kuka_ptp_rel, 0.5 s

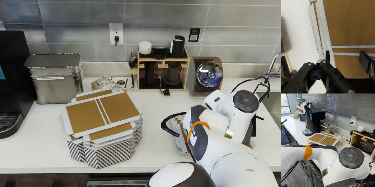R joints -98 58 64 -97 -47 151 -107, 585 -509 91, 57 -6 -82, -81 11 -57, 55. Camera -106 -212 777, 79 1 -62, 3 -100 2

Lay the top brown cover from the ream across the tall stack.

PTP_REL {A1 -15.77, A2 10.60, A3 4.06, A4 -8.62, A5 1.61, A6 -0.30, A7 -21.41}
GRIP(54.7)
